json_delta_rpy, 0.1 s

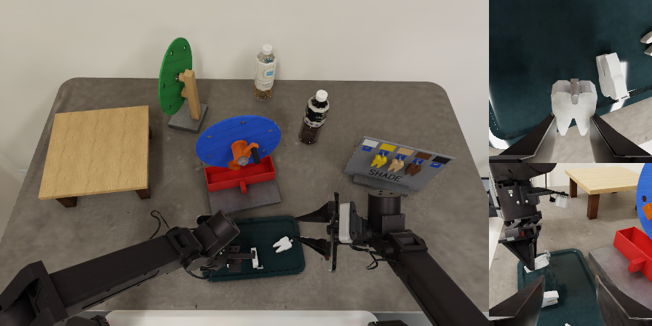R 234 -127 172, 17 94 -30, 98 -18 0, 42. L 186 26 58, 8 -35 -93, -8 -93 35, 26. Camera 1 3 873, 50 -1 -87, 0 -100 1

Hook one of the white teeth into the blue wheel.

{"right": {"grip": 0.46}, "left": {"position": {"x": 2.1, "y": -3.5, "z": 2.2}, "rotation": {"roll": -2.2, "pitch": -2.5, "yaw": -2.3}, "grip": 0.13}}
